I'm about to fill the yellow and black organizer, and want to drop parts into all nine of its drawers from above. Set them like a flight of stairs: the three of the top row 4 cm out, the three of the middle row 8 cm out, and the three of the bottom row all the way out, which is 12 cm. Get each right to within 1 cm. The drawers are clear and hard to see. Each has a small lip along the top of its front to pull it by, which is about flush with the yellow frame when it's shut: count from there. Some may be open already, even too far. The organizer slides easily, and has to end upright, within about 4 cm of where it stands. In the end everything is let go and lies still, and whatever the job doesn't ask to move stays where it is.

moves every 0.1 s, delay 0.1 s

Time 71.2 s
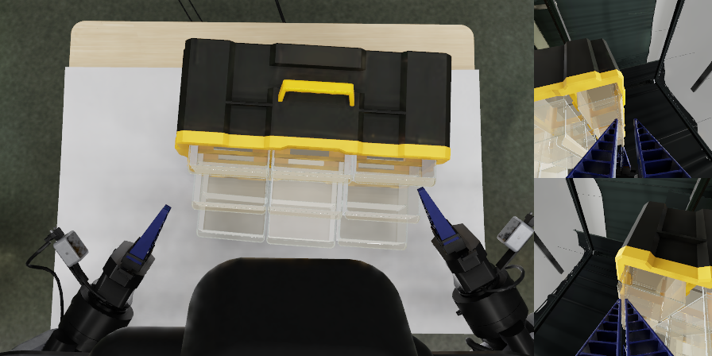C581 R557736285452468582502593537008e605701196 L465736277548472583498405469022e396703197

R500503492500500500512
R499506487
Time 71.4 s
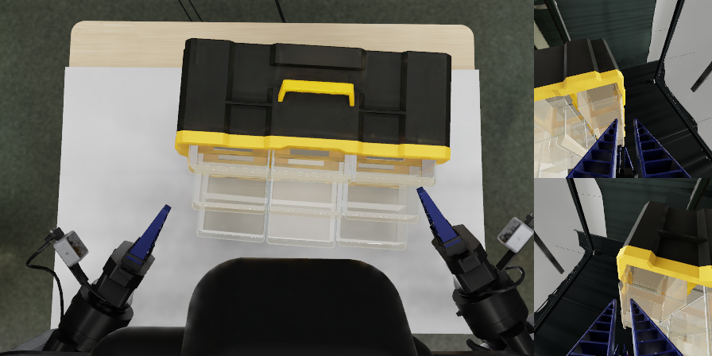C581 R557736284452468582502593537020e605701195 L465736277548472583498405469022e396703197

R504508482497501500500
R510506480495502501500
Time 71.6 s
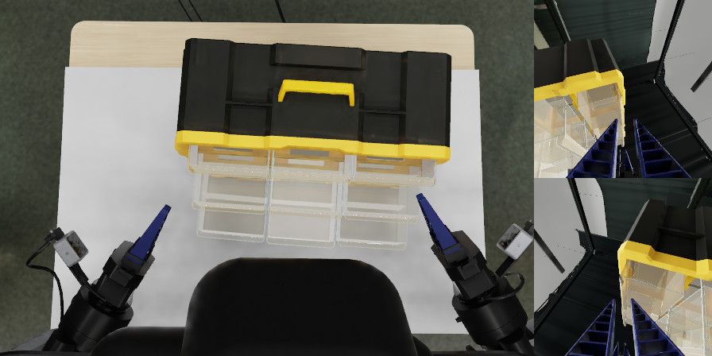C581 R557737281452468582502593537021e605701194 L465736277548472583498405469022e396703197

R520502479492505502500
R527498480489507503500e504474472
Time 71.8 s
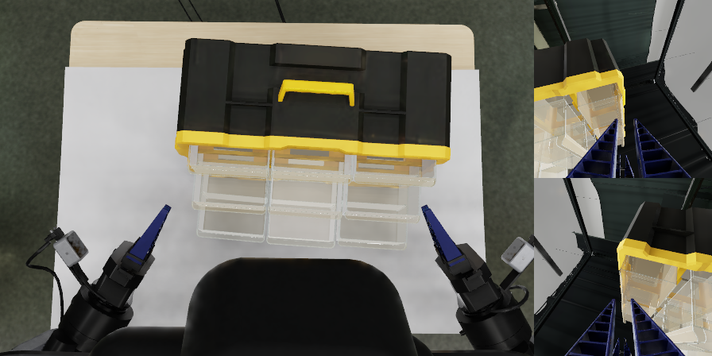C581 R560738277455471584502594533021e605698191 L465736277548472583498405469022e396703197

R521497489491505502500e503479479
R512496498495503500500
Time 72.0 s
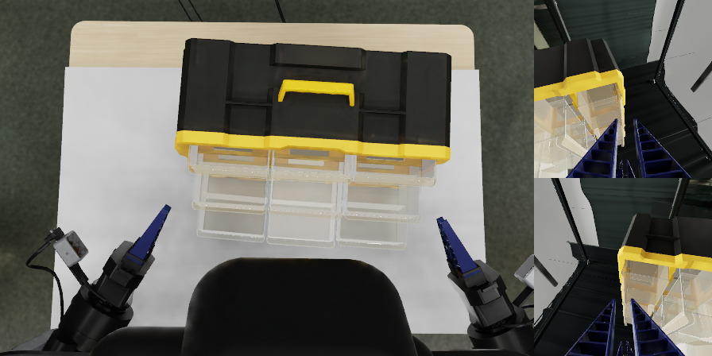C581 R565737274459477588501597525021e606694186 L465736277548472583498405469022e396703197

R505497501
hold
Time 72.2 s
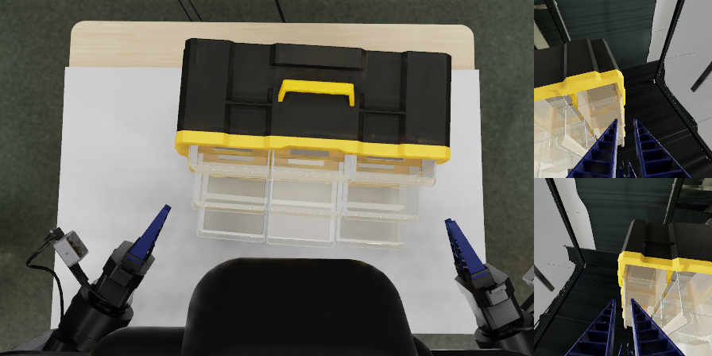C581 R567737273461479590501597523021e607691185 L465736277548472583498405469022e396703197

hold
hold
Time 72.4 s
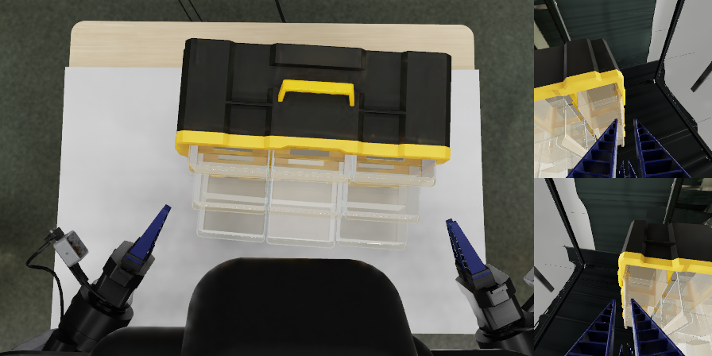C581 R567736273461480590501597523021e607691184 L465736277548472583498405469022e396703197

hold
hold
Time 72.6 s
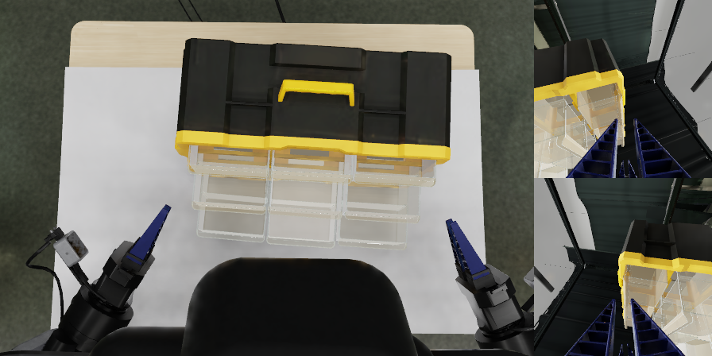C581 R567736273461480590501597523021e607691184 L465736277548472583498405469022e396703197

hold
hold
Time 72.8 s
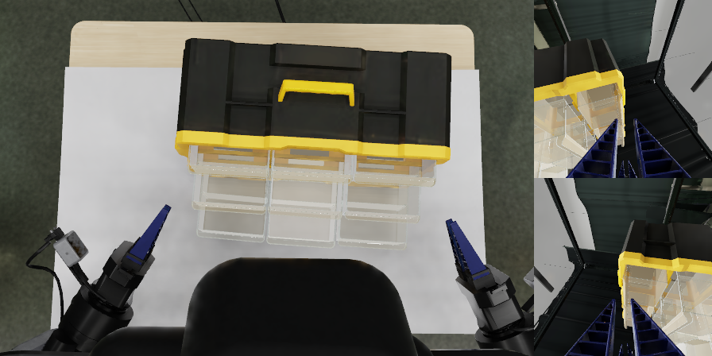C581 R567736273461480590501597522021e607691184 L465736277548472583498405469022e396703197

hold
hold
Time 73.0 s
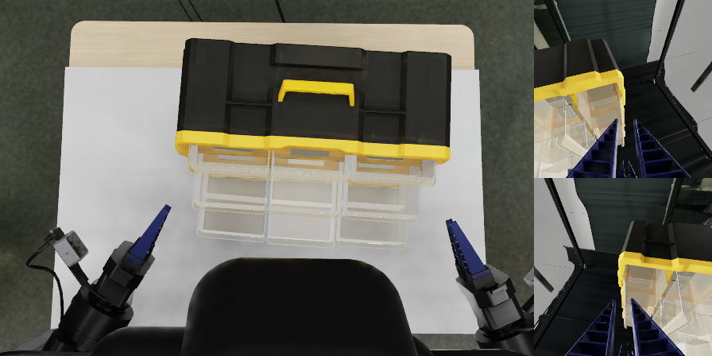C581 R567736273461480590501597522021e607691184 L465736277548472583498405469022e396703197

hold
hold
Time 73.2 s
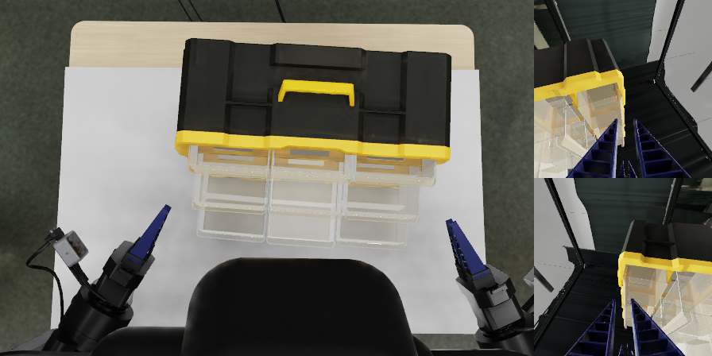C581 R567736273461480590501597522021e607691184 L465736277548472583498405469022e396703197

hold
hold
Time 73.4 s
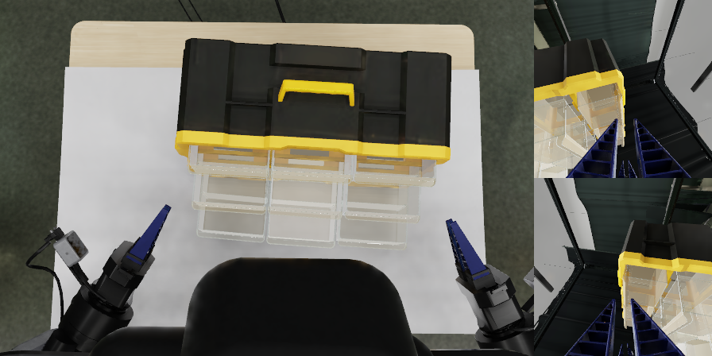C581 R567736273461480590501597522021e607691184 L465736277548472583498405469022e396703197

done
